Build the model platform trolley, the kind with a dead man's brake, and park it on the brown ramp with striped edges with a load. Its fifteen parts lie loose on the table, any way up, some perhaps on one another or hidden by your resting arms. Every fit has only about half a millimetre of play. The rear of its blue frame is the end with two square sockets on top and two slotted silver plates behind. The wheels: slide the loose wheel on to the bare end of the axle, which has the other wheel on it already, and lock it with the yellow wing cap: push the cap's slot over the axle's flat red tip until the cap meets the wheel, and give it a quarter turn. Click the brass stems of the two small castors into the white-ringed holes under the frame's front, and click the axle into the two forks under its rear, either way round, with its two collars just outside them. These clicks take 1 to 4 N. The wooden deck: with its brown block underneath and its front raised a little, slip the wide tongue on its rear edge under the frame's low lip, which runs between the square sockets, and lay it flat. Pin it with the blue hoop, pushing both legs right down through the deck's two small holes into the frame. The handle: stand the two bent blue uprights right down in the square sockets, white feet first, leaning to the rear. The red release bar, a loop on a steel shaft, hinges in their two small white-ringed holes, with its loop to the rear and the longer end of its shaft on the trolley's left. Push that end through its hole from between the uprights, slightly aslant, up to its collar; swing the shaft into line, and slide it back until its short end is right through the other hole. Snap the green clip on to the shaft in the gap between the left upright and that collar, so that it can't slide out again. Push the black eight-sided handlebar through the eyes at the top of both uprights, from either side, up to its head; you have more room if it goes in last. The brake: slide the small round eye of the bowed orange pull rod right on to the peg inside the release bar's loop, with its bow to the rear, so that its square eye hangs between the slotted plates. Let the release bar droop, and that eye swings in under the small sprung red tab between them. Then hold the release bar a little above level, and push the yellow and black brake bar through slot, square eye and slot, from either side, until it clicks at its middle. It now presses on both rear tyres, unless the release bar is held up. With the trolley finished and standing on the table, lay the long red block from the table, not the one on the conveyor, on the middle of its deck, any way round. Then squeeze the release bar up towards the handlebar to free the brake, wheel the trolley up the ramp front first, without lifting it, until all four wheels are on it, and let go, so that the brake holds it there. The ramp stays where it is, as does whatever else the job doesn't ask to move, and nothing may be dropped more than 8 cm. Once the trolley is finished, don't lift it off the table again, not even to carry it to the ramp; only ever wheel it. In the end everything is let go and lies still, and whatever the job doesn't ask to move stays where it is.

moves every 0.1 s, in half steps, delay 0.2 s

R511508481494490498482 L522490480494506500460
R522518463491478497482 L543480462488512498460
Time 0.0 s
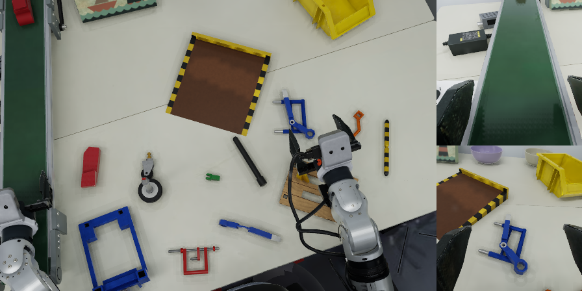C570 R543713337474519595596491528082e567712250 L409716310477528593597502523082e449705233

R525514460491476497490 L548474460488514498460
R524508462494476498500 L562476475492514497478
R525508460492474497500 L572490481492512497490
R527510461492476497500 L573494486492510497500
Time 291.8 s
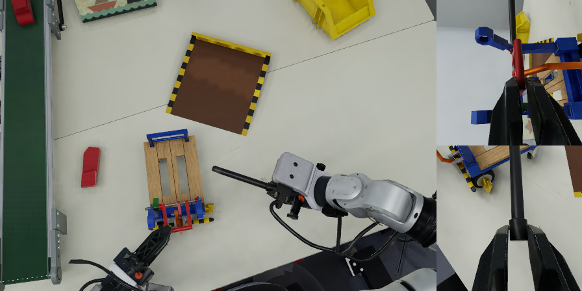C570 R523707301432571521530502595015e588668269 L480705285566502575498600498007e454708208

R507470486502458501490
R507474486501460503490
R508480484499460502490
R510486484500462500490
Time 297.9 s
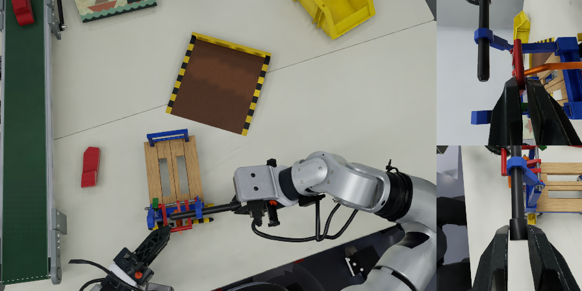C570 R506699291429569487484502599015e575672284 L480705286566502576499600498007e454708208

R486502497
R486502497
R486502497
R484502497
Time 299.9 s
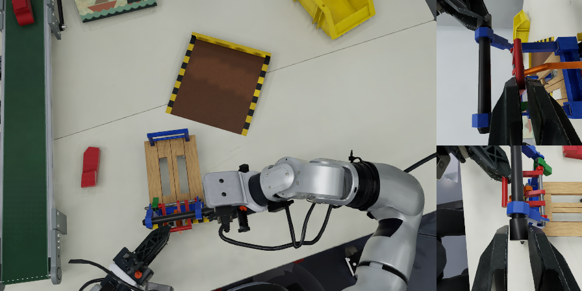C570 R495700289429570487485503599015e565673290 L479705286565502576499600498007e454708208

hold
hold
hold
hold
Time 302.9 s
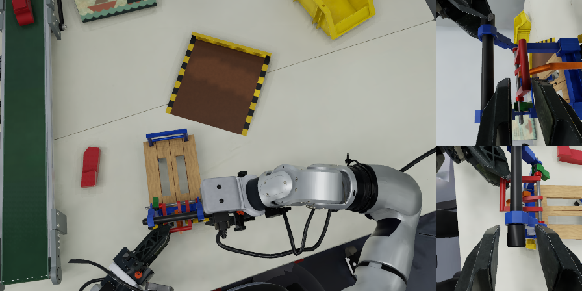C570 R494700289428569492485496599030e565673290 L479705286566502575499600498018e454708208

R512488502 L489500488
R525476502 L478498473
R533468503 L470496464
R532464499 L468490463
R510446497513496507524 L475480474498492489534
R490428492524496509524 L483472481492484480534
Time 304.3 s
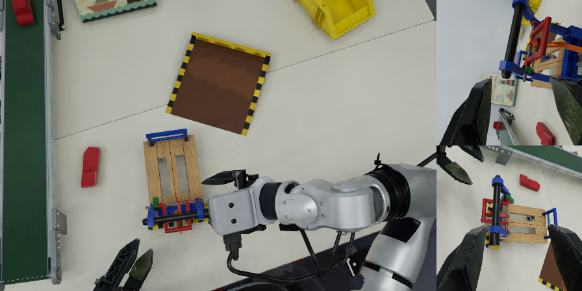C570 R494678289422560517486456589054e565658289 L469699277543500590530594486050e458701192

R475520493541500510500 L479496512484474469500
R475532493541498510500 L476502513484474469500
R475540493541498510500 L478508515482474466500
R476556496540500512500 L479514518482474468500
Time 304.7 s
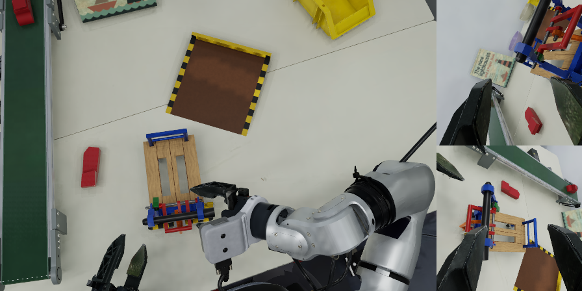C570 R490681288419551529488437576054e561658291 L465697279529501596547587485050e461701190

R478570496539502510500 L479516518482476468500
R485554499529502508500 L487512512487484478500
R490548503524502504500 L487516512485482478500
R492546506521502505500 L483518517484478473500
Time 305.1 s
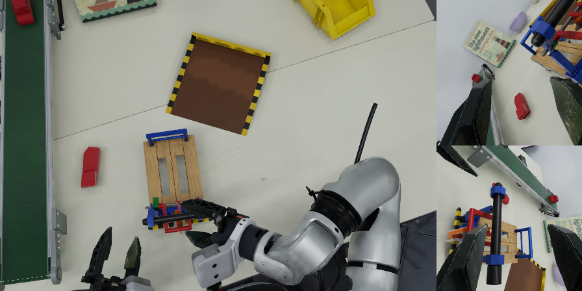C570 R485692286415537538491420559054e552668294 L461699282513506599566574487050e462704193

R489554500521500505500e480548495 L477520522484474469500
R489552500523500506500e483538494 L476524521482474468500
R492534499516498503500 L475530523480474467500
R497516497508498503500 L475532523480472467500
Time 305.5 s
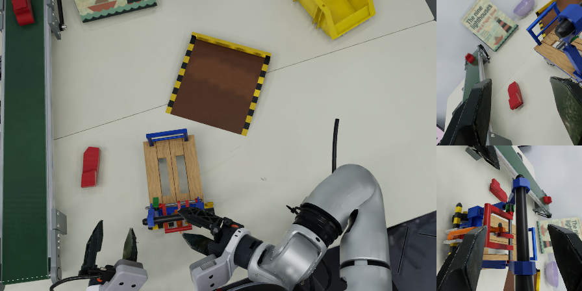C570 R484700287415530543494413549054e548676293 L457701286501513599579561491050e461708199

L474538525479472469500
L472542526477472469500
L470548530477474469500
Re495488502 L467554533477472469500
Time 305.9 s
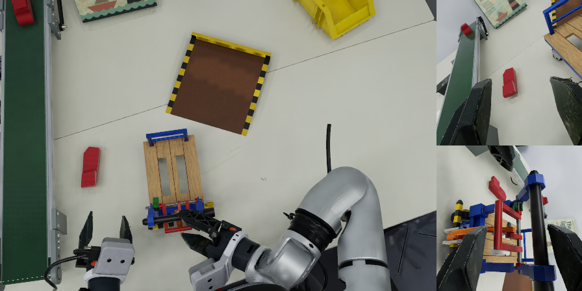C570 R483702287415528544495412546054e547677293 L453705291489522597589546499050e460712208

Re495486502 L466558537477472469500
L465558539477472469500
L466558541478474471500
L470556536482478474500
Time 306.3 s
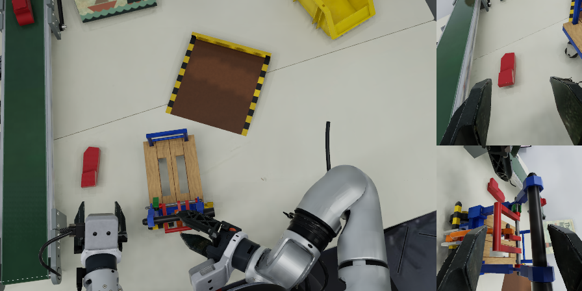C570 R483702287414527543495411546054e547676293 L447713298479538590596526512050e461715223

L472546530485482482500
L476534525490486486500
L481526523493488491500
L486518521496490494500
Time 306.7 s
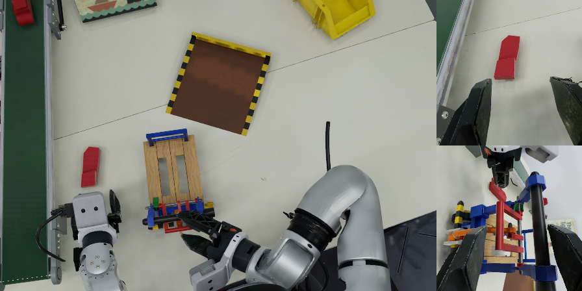C570 R483703287414528543495412546054e547676293 L443722304476550583597513521050e463715232

Re495486502 L489510519497492497500
Re495486502 L490506517499494497500
L490504516499496497500
L490502516499496497500
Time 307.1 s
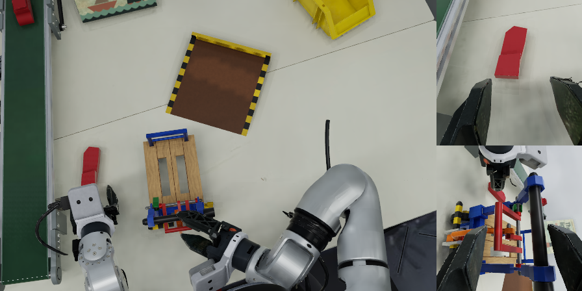C570 R483702287414527544495411546054e546675294 L441726307474554580596508525050e464714236

L492500516
L494500517500496500500
L497496514
L499492510
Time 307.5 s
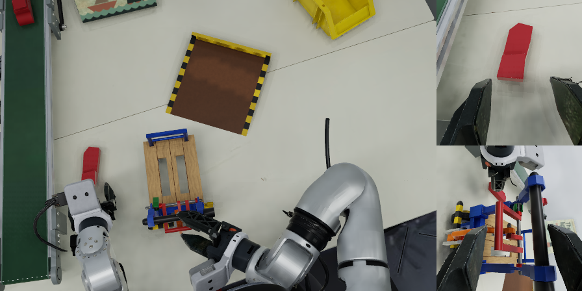C570 R483702287414528544495411546054e546674294 L440728308474557578596506528050e464714238

L500490506
L500488506
L500488506
L500488506
L500490506
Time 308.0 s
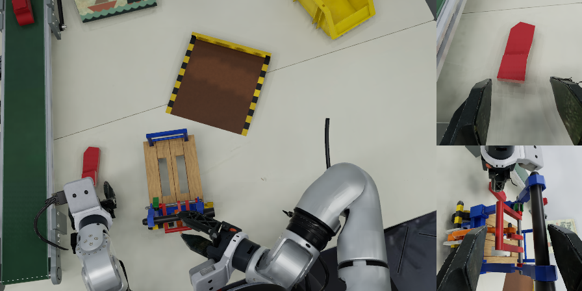C570 R483702287414528544495411546054e546674294 L439729309473557577596505529050e464713239

L502492505
L502496505
L501496503
hold
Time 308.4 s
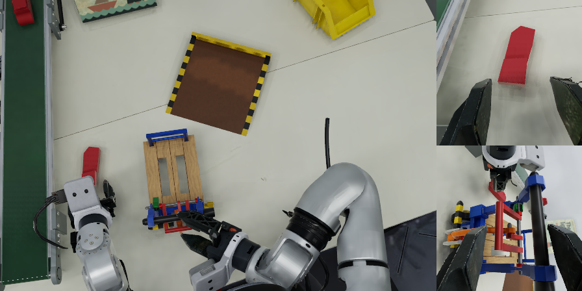C570 R483702287414528544495411546054e546674294 L439727309473556578596507529050e464713239

hold
hold
L490522516
L482542532
L481548536
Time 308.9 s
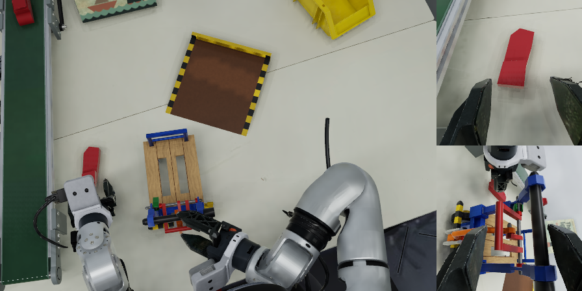C570 R483702287414528544495411546054e546674294 L439728310473556578596507529050e464713240

L485540529
L492530523
L495526520
L497516514
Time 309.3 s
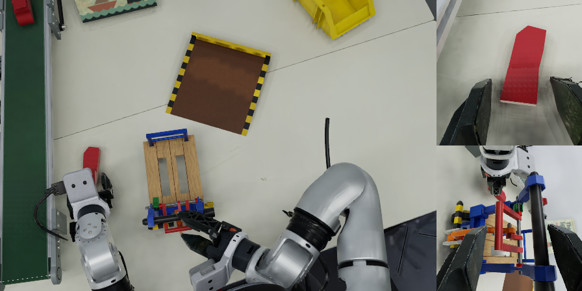C570 R483702287414528544495411546054e546674294 L436734315472556578595507529050e464712241

L500508506
L501500503500500500460
L501498503500500500460
L500500500500500500464
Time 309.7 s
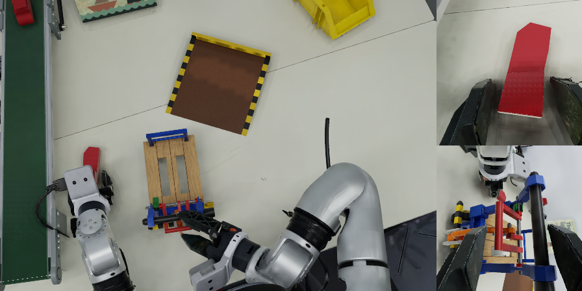C570 R483702287414528544495411546054e546674294 L436737317472556578595507529037e464712242

L500500500500500500473
L500500500500500500473
L500500500500500500473
L500482500
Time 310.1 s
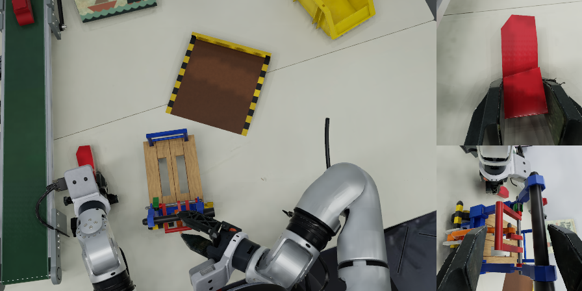C570 R483702287414528544495411546054e546674294 L436737317472556578595507529028e464712243

L500466500
L500452500
L500448500
L499466497
L499486497
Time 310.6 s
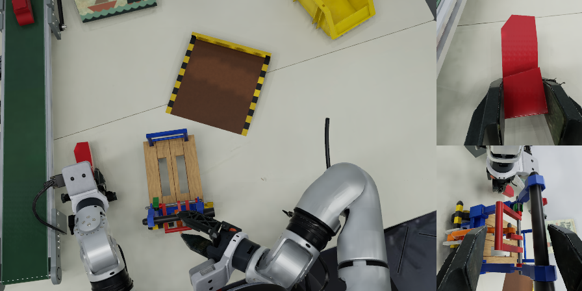C570 R483702287414528544495411546054e546674294 L436731317472556578595508529028e464711244

hold
hold
hold
hold
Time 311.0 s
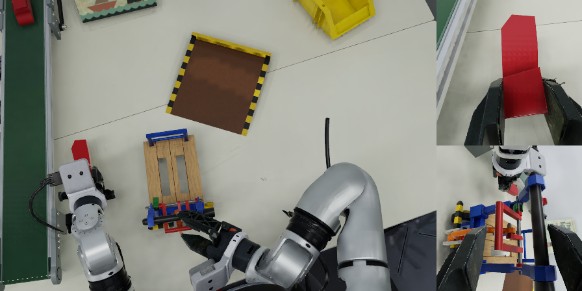C570 R483702287414528544495411546054e546674294 L435728317472556578595508529028e461708245

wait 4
L513454500499514502490
L525410501497528503490
L539388497497538503490
L551396495494544500490
L551414493492546499490
L551428493492546499490
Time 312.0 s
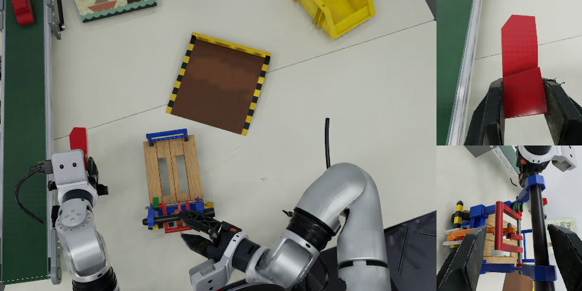C570 R483702287414528544495411546054e546674294 L439709317486555582599510510028e454701248

L551450493492548499490
L549458494492546499490
L546470497494546500490
L546474497494546498490
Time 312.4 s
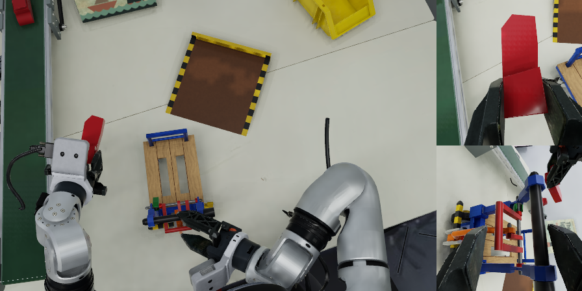C570 R483702287414528544495411546054e546674294 L447696316508558581597513481028e446690249

L541484498496546499490
L541486498496546499490
L540494500496544501490
L539496499497544501490
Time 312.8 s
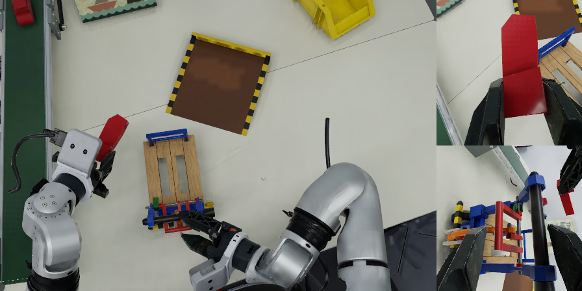C570 R483702287414528544495411546054e546674294 L455692315531560573588512453028e443683248

L537506498497544501490
L533512497497544501490
L532524499499544502490
L534536499499544502490
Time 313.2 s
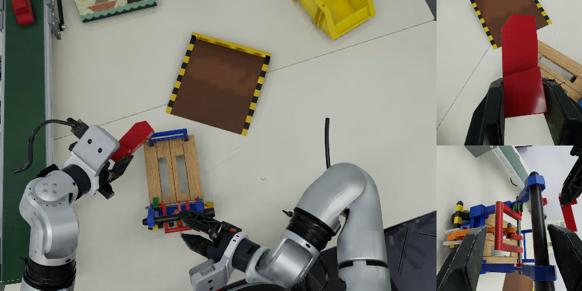C570 R483702287414528544495411546054e546674294 L463693314550563560571511430028e443680249

L532552499499542502490
L530564498499540502490
L516548502502526501490
L512544502502520501490e508506507
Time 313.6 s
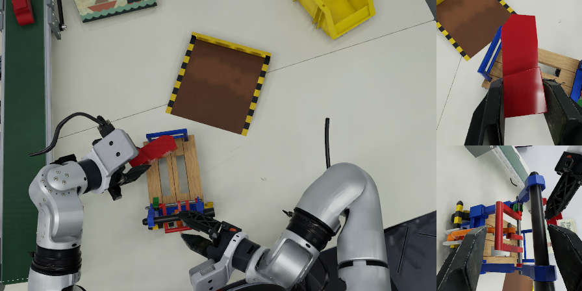C570 R483702287414528544495411546054e546674294 L470703313563565543548510413028e445682251

L510544501502518501490e508504507
L514544503501518498490
L509526505503510497490
L503522503501508498490
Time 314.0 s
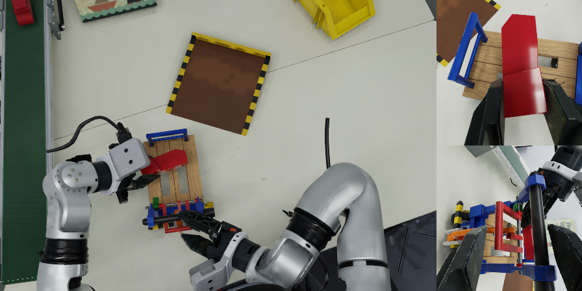C570 R483702287414528544495411546054e546674294 L473712312567566533536510407028e447684252

L501520503501506498490
L501516504501504498490
L498512506
L496512505
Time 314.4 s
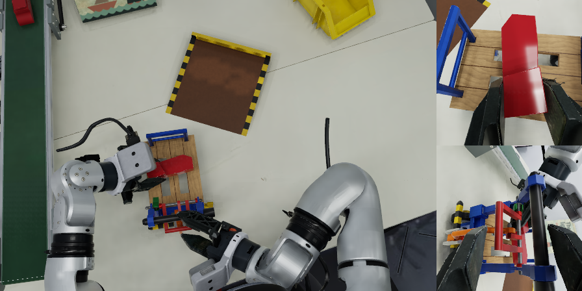C570 R483702287414528544495411546054e546674294 L474716312569566529531510405028e448686254

L496514505
L496514505
L498514506e498496499
L496512505e498494499
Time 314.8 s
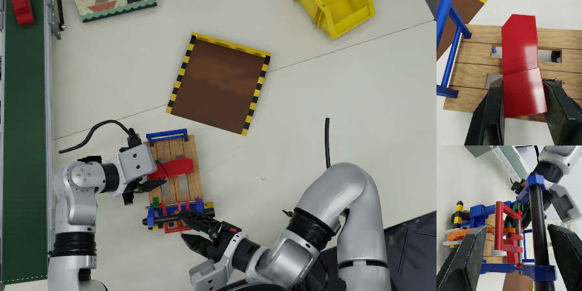C570 R483702287414528544495411546054e546674294 L474719312570566528530509405028e449687254

L501504504
L499496508
L497496508
L495496507
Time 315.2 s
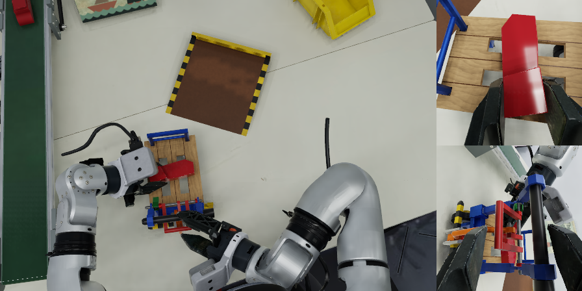C570 R483702287414528544495411546054e546674294 L474721312569566528530510405028e449686254

L496496505
L498496506
L498496506
L498496506
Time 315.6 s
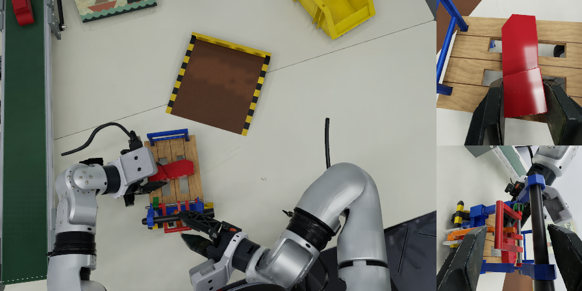C570 R483702287414528544495411546054e546674294 L474721312569566528530510405028e449686254

L499496502
L500496500
hold
hold
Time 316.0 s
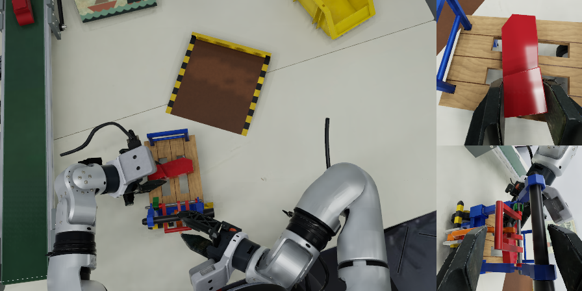C570 R483702287414528544495411546054e546674294 L474721313569565530531510406028e449686254

hold
L500500500500500500514
L500500500500500500507
hold
hold
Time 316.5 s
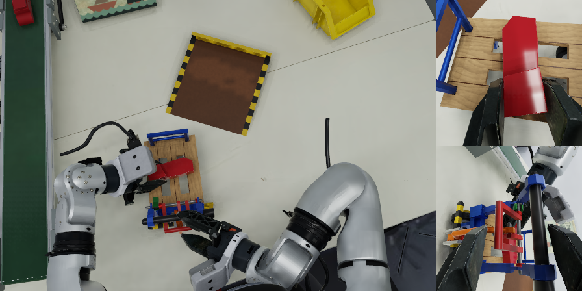C570 R483702287414528544495411546054e546674294 L474721313570565530531510406035e449686254

hold
hold
R500502500 L499482502
R498502499500502500500 L497464501
L497450501
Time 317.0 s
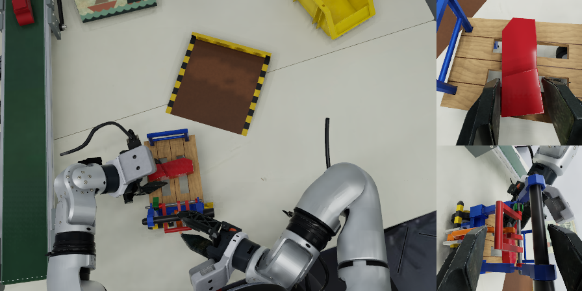C570 R483702287414528544495411546054e546674294 L474720313570565530531510406035e448685254

L501446498
L488442487501496498500
L472436477501490496500
L466432471501488496500
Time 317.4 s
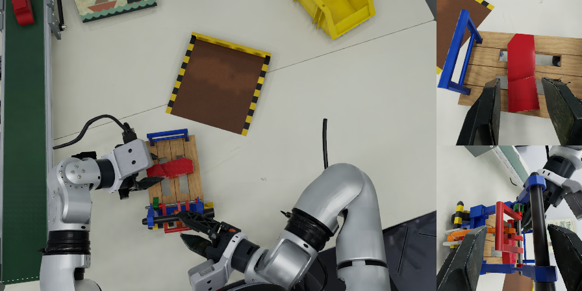C570 R483702287415528544495411546054e546675294 L472711312569565531533510406035e446682253

L484454479501494496500
L477462475501492496500
L461464467502486494500e474474455
L445460457502482494500e470470441
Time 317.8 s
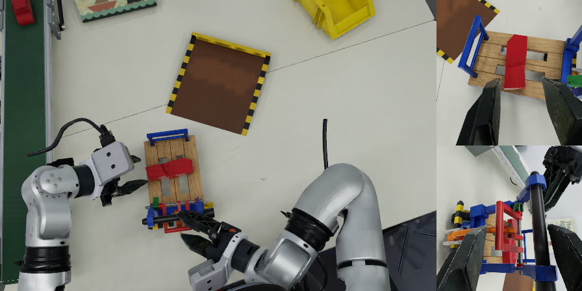C570 R483702287415528544495411546054e546675294 L467702308568564536539510408035e441678246

L471478473502490494500
L471492473502490494500
L455500465502484494500
L441498458504480495500
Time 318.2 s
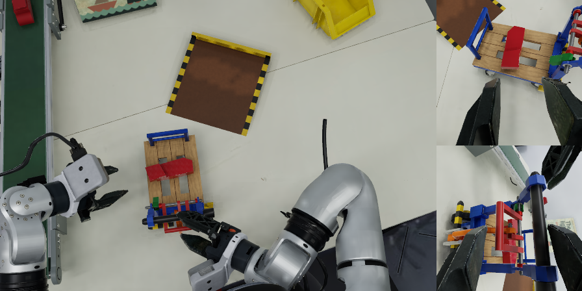C570 R483703287415528544495411546054e545675294 L459698302566562542547510412035e437674238

L463494472506488496500
L474502482507492498500
L478514486505492498500
L474518484505492498500
